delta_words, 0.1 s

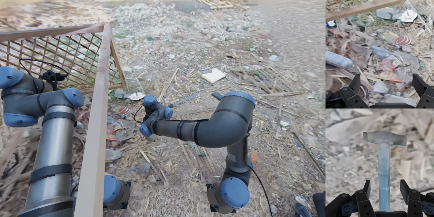R -85 858 546, 0 100 0, -97 0 26, 53. L -497 504 487, 2 87 49, 100 -1 -2, 87. Camera 920, -1 76 65, 100 1 0

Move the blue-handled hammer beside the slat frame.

R down 4 away 1 open 1
